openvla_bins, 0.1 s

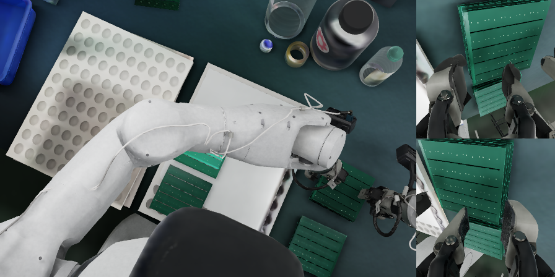R 362 136 1168, -32 -3 95, 81 50 29, 37. L 273 83 1176, 33 32 89, 81 38 -44, 38. Camera 1255, 0 -15 -99

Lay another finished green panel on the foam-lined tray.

128 128 128 128 128 128 78 128 128 128 128 128 128 78
